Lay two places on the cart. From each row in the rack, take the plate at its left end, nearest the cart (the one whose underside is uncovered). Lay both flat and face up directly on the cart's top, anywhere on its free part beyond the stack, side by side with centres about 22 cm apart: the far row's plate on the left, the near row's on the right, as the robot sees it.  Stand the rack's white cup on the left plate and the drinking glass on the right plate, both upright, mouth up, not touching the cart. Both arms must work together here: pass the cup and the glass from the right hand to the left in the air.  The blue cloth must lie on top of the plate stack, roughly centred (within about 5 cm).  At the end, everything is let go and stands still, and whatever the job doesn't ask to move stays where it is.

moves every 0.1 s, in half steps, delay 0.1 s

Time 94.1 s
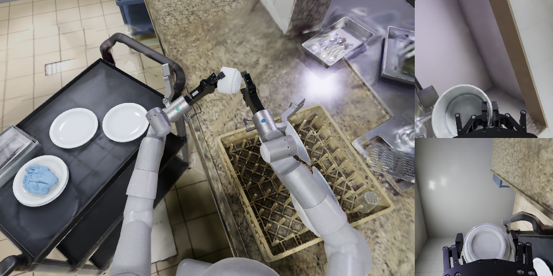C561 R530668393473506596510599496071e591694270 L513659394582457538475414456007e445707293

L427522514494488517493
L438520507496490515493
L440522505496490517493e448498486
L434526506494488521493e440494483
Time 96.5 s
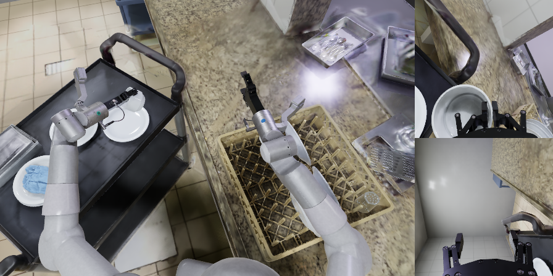C561 R530668393473506596510599496071e591694270 L434692403553538576566426491007e401690278

L426526506493486523493
L430524506492488521493
L432522506494488519493
L428526506494486521493
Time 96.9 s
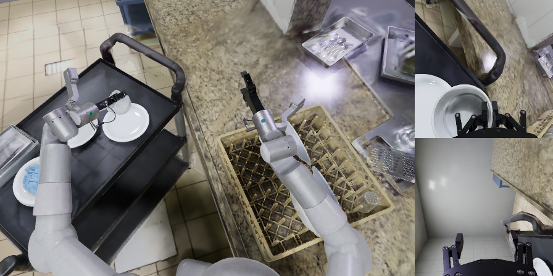C561 R530668393473506596510599496071e591694270 L421697404540549578578437500007e398686277

L432526506494486521493
L432524506494486521493
L428526506492486521493e494480503
L430524504492486521493e496478502
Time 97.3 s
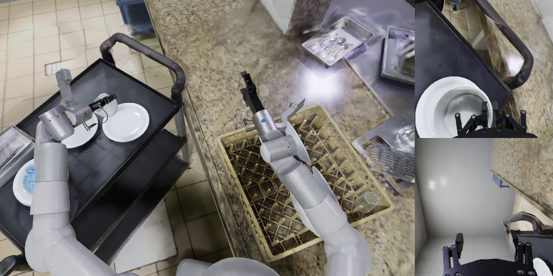C561 R530668393473506596510599496071e591694270 L408703405524558578586450510007e398684277

L428520504494486521493
L428524506494486521493
L432524506494488521493
L440524507494490521493
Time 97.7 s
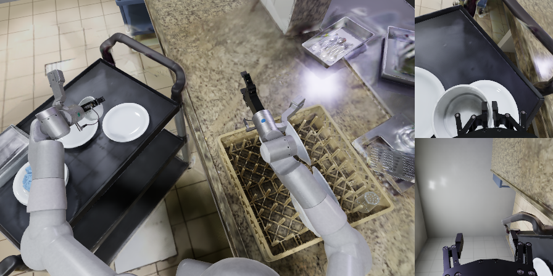C561 R530668393473506596510599496071e591694270 L393708405507564577591465521007e398681278

L436526507494488521493
L438524507494488519493
L438526507494488519493
L436528507494486521493
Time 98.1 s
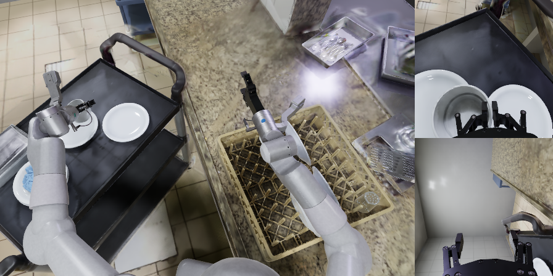C561 R530668393473506596510599496071e591694270 L380713406491567574593480530007e400680281

L446528504494488517493
L452534503494490515493
L448542506496490517493
L458552505495492513493
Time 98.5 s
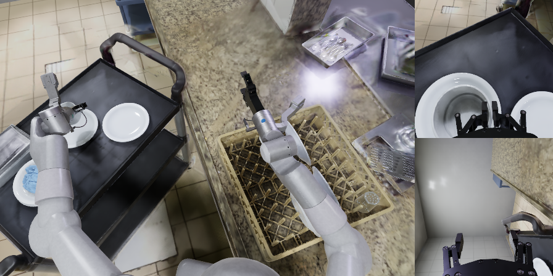C561 R530668393473506596510599496071e591694270 L368719407476568570592494538007e403679285

L474554501497494508494
L488534501498496504494
L494534499
L498536500
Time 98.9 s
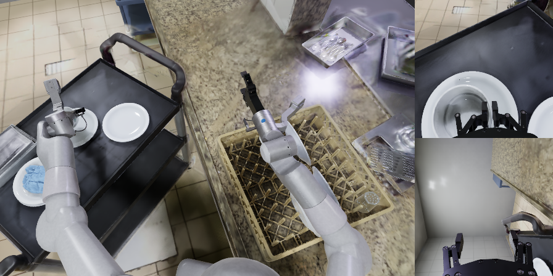C561 R530668393473506596510599496071e591694270 L364727408471567568591499541007e406681287

L498538498
L500530498
L498524498
L500522500
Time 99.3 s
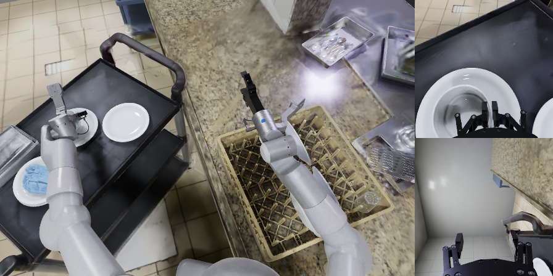C561 R530668393473506596510599496071e591694270 L364733408471567568591499541007e408682288

L500520498
L500518500
L498516500
L500516500
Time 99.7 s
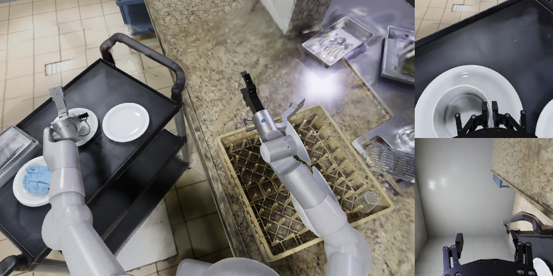C561 R530668393473506596510599496071e591694270 L364737408471568567591499541007e408683289

L500510500
L500508498
L498504498
L498502500
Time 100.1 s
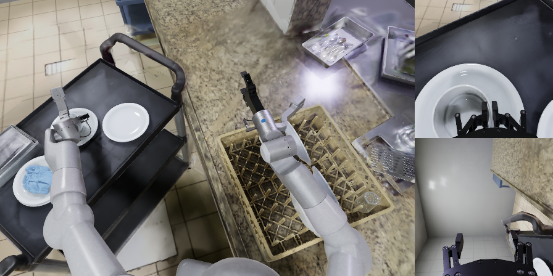C561 R530668393473506596510599496071e591694270 L364738408471568567591499541007e409683289

hold
hold
hold
hold
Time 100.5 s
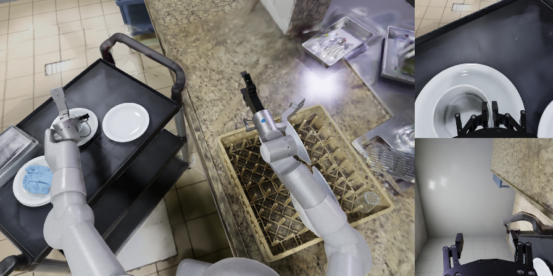C561 R530668393473506596510599496071e591694270 L363738408470568567591499541007e409683289

L500502500500500502522
L500500500500500500522
L502502498498500500517
hold
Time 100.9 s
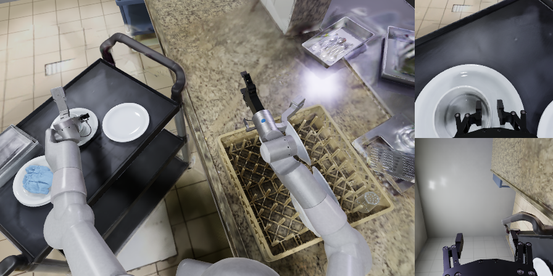C561 R530668393473506596510599496071e591694270 L364738408470567568591499541025e409684289

hold
hold
hold
L500494500
L500484500
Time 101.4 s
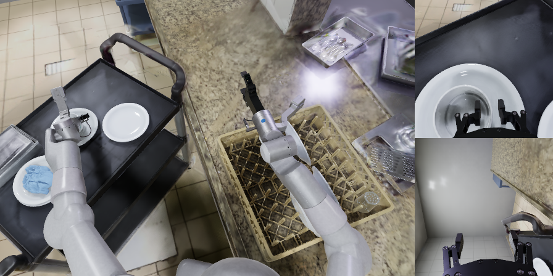C561 R530668393473506596510599496071e591694270 L364738408470568567591500541027e409683289

L498462500502500500512
L496446500502500500512
L496430500502500500525
L498422502502500500519
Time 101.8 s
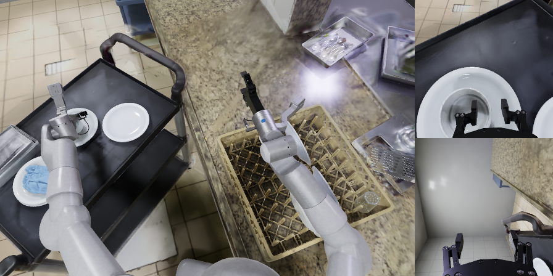C561 R530668393473506596510599496071e591694270 L364731407470568567591500541040e407681288

L496424502502500500526
L496430502502500500517
L496458500502500500510
L496482500
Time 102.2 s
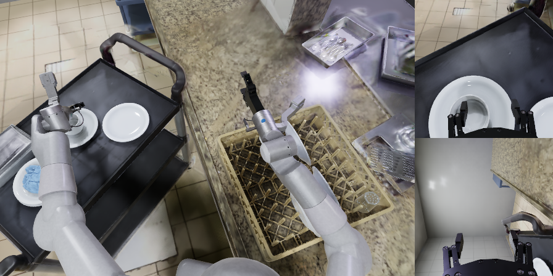C561 R530668393473506596510599496071e591694270 L364718408471568567592500540068e405677288

hold
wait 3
R502496500504500498500e504498500
R502482502511498487500e510490499
R504466502523496473500e520480500
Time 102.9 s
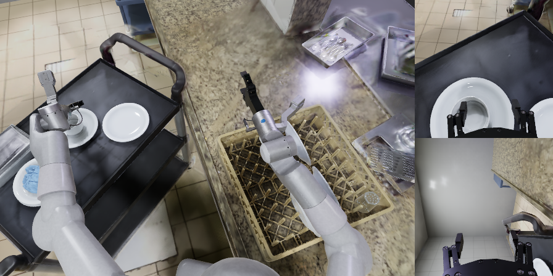C561 R529667393473505596512599498071e592694270 L364717408471567568592500540069e405677287

R504448502534494460500e530466499
R502448496538490447500e538456498
R497450490543486435500e543448493
R494468483544482425500e549440488
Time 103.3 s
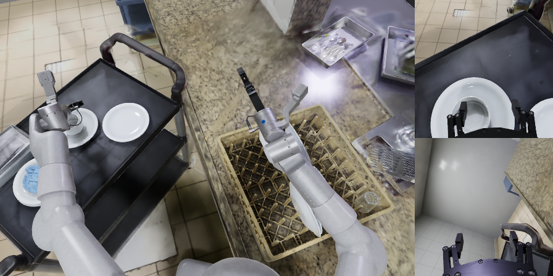C561 R528658392465491593541588524071e598688269 L363717408470567568591500540069e405677287

R498498478539478419500e554434482
R513532474530476412500e558428475
R539570471520476407500e559426467
R575604469507476405500e558426457
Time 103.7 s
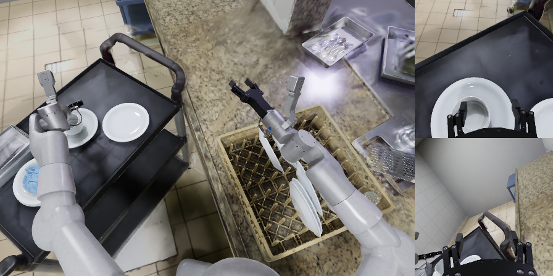C561 R526663386443496582574542553071e608675265 L363717408470567568591499540069e405677287

R623632466495480406500e555430449
R672644458482488411500e552432442
R715646445468498417500e549438436
R745634426459506426500e545444432
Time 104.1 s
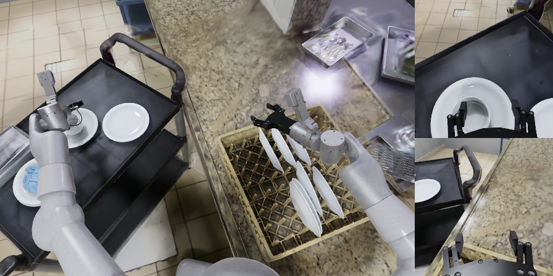C561 R551693376443543570576496564071e619662255 L363717408470567568591499540069e405677287

R761614406455514437500e538452429
R761592388454522447500e534460430
R767594369448532452500e530472430
R500500500500500500500
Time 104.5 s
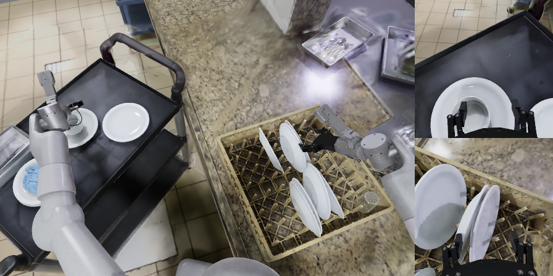C561 R591707360468576557575483564073e625653244 L363717408470567568591499540069e405677287

R500500500500500500500
R529530493491504493500
R516514498496504496500
R496496502
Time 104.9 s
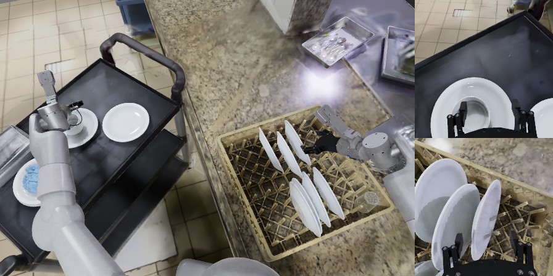C561 R590707359469577555575484565072e625652243 L363717408470567568591499540069e405677287

R498496500
R500496500
R500496502
R500494502
R500496502
hold
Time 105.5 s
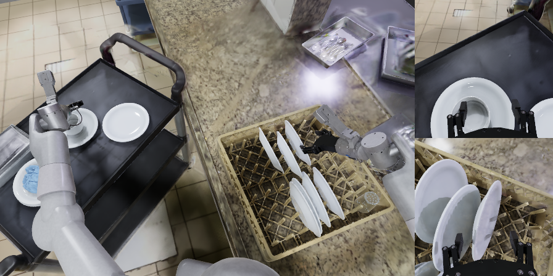C561 R590707359469577555574484565072e625652243 L363717408470567568591499540069e405677287

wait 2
R502496502502500500500e502500498
R507490505507496495500e502498496
R511482509515492486500e503494492
R514474513520488480500e505490487
R514464513523482475500e504488483
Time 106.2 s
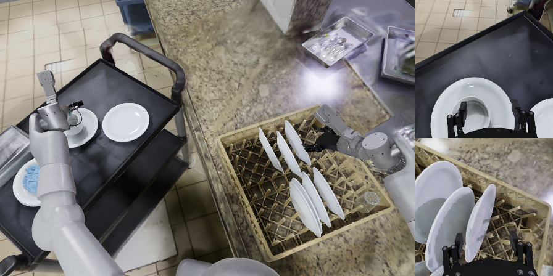C561 R591704361472575560571474566072e626651242 L363717408470567568591499540069e405677287

R514456513529476471500e506486479
R509448511532472466500e507484475
R505444506534468462500e509482471
R494440497536464460500e508482467
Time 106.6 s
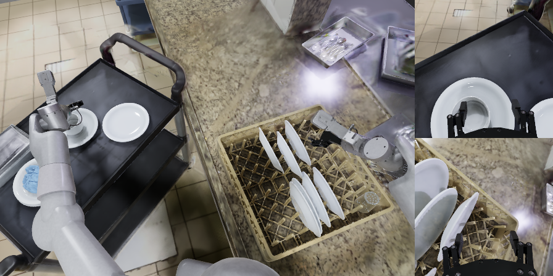C561 R593694364476566571548445568072e627648238 L363717408470567568591499540069e405677287

R485442488535458458500e508484465
R473448477533454454500e508484463
R468458465531452452500e508486463
R459470454527448451500e508488461
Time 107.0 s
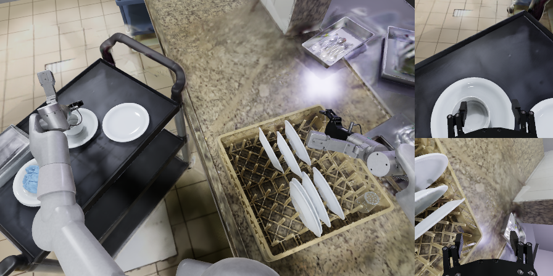C561 R589683361472556578505420559072e628645231 L363717408470567568591499540069e405677287

R457484442522446449500e508492461
R458498432518444448500e507494459
R463514424514446448500e507496459
R471526419510448449500e505498459
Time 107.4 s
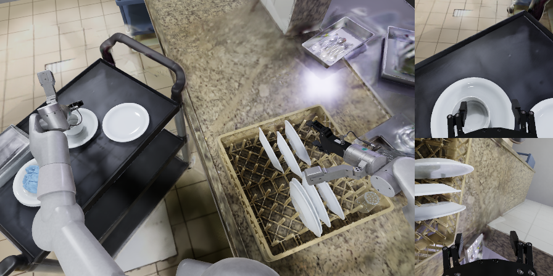C561 R580681349463557573453420538072e630643224 L363717408470567568591499540069e405677287

R480536414506450449500e506500461
R492544414502452449500e506502463
R502548415499456452500e504504465
R511548420497460454500e505506469
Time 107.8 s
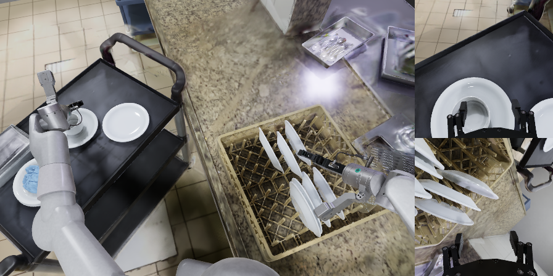C561 R577690332462569561417445511072e631643217 L363717408470567568591499540069e405677287

R520544427495466456500e503508471
R525540435493470460500e503508475
R528536442494476466500e501508478
R527530453495480470500e502506482
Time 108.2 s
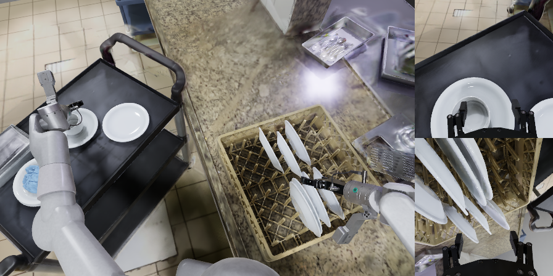C561 R582699318472582550404473491072e631645212 L363717408470567568591499540069e405677287

R524524461495484476500e502506486
R517516472496490482500e501506490
R510510483497494490500e501504494
R503504494e500502498
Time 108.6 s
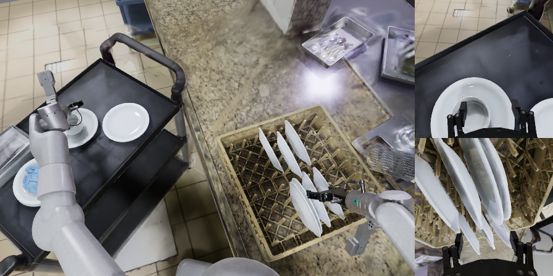C561 R586703311481587545402488482072e632646209 L363717408470567568591499540069e405677287

hold
hold
R500504498
R500504498
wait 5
R502502500
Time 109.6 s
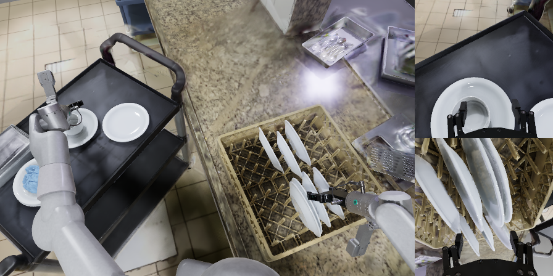C561 R587704311481587545403489481072e632646209 L363717408470567568591499540069e405677287

R502506502500500500494
R502508502500500500494e505520506
R502510504500500500489e507522505
R500516502498500502489
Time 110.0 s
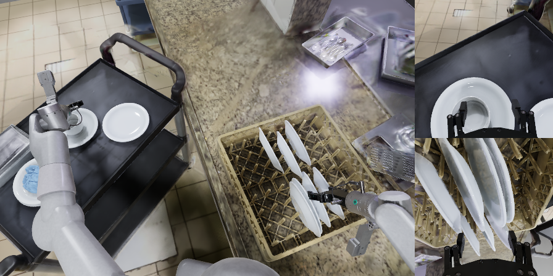C561 R587704311481587545402489480066e632647209 L363717408470567568591499540069e405677287

R502516502498500502489
R502510504500502502489
R503510506500502500489
R504510504500500500489
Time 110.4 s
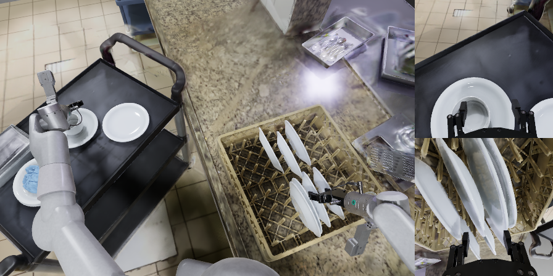C561 R587707312481587545403488481051e632649210 L363717408470567568591499540069e405677287

R502512504500500500489
R502512504500502502489
R503514506498500500489
R501516506498500500489
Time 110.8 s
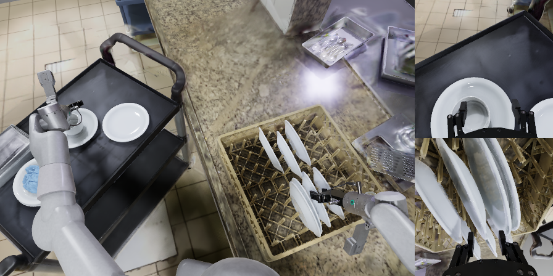C561 R587709312480587545403488481036e633650210 L363717408470567568591499540069e405677287

R501514506500500500489e501508508
R500512504500500500489e503510506
R500512504500502500493
R501512506
